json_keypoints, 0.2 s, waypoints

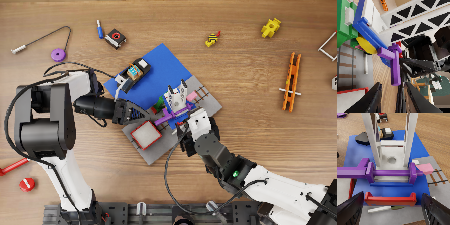R 255 -27 104, 78 40 -49, 45 -89 -1, 65. L 273 95 112, -13 -97 -21, -39 -14 91, 23. Camera 29 21 890, 31 1 -95, -1 -100 -1
{"right": {"points": [161.7, -75.1, 162.6, 235.5, 10.8, 104.6, 274.0, -64.9, 103.7]}, "left": {"points": [289.1, 211.4, 137.2, 264.7, 92.1, 131.8, 281.6, 98.3, 92.3]}}

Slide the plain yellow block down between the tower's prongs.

{"right": {"points": [156.7, -76.4, 165.2, 231.4, 9.4, 108.2, 269.4, -66.3, 106.8]}, "left": {"points": [289.1, 211.4, 137.3, 264.8, 92.1, 131.6, 281.4, 98.3, 92.6]}}
